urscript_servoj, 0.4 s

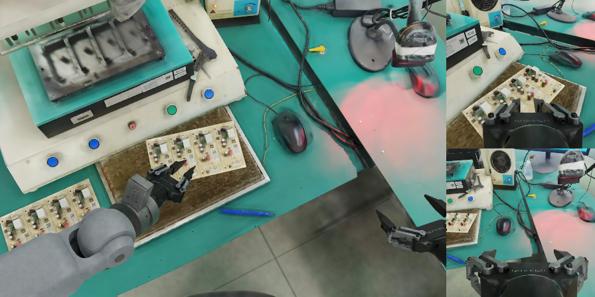R joints -122 72 71 134 21 -33 -39, 290 -334 197, 76 25 -60, 28 -96 -4, 102. L joints 60 -33 25 -117 -53 20 -23, 418 85 82, 65 -44 -62, -56 -83 0, 24. Camera 88 16 1037, 36 -1 -93, -3 -100 0
servoj([-2.1239, 1.2596, 1.2380, 2.3454, 0.3650, -0.5770, -0.6742]) # right
rq_move(0) # right
servoj([1.0496, -0.5805, 0.4283, -2.0460, -0.9239, 0.3467, -0.4023]) # left
rq_move(194) # left

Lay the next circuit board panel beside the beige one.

servoj([1.0122, -0.6395, 0.4459, -1.9916, -0.9074, 0.3679, -0.3862]) # left
rq_move(195) # left
